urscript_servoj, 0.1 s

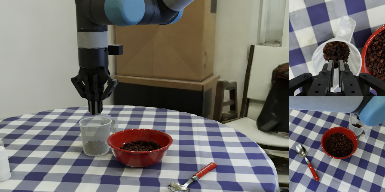R joints -205 -49 79 -119 -90 63, 705 -189 123, 0 0 -100, -100 -2 0, 7. Camera 272 524 351, 37 -90 -23, -92 -38 0
servoj([-3.5863, -0.8637, 1.3767, -2.0834, -1.5734, 1.1081])
rq_move(234)

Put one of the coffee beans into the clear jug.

servoj([-3.5820, -0.8453, 1.3905, -2.1162, -1.5734, 1.1122])
rq_move(255)
